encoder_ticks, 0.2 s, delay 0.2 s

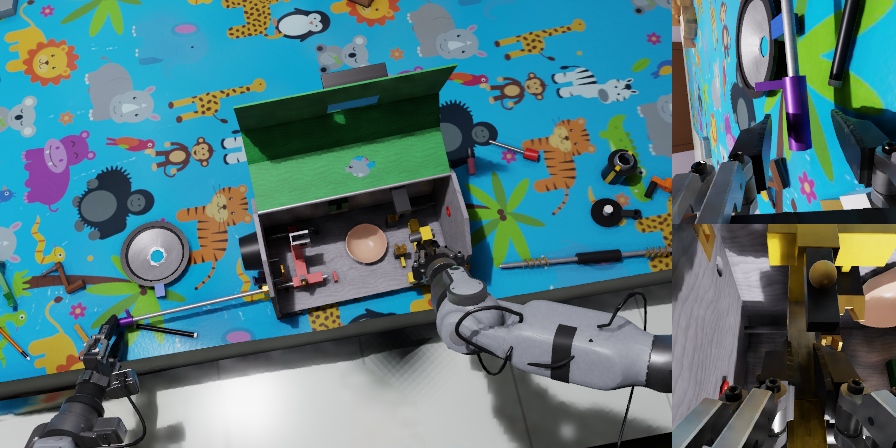R joints -24 47 -52 97 -95 5 -53, 521 -150 329, 70 3 -71, -4 100 0, 16. L joints 21 -31 84 -62 -3 -11 -42, 474 431 266, 85 -22 -48, -50 -3 -87, 40. Camera 105 84 1605, 35 -6 -93, -17 -99 0
1775,2588,1456,3146,968,2108,1440,16,2287,1692,3009,1341,2010,1921,1569,40

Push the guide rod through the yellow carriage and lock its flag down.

1775,2588,1456,3146,968,2108,1440,0,2286,1690,3008,1344,2008,1921,1570,40
